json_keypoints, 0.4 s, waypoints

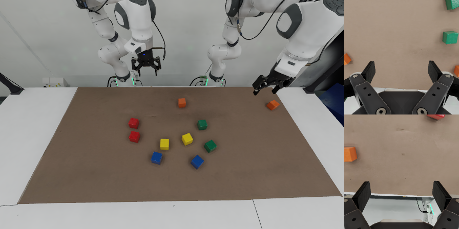R 354 -134 286, 2 0 -100, 5 -100 0, 87. L 545 421 335, -5 2 -100, 6 -100 -3, 88. Camera 988 -29 792, -58 4 -81, 3 100 2
{"right": {"points": [352.3, -134.6, 405.7, 351.4, -80.6, 285.9, 357.1, -187.5, 285.5]}, "left": {"points": [551.1, 418.2, 454.9, 547.8, 367.4, 333.6, 541.6, 474.8, 336.6]}}

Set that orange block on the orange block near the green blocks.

{"right": {"points": [346.8, -143.2, 408.8, 341.9, -88.9, 289.1, 351.5, -196.1, 288.5]}}
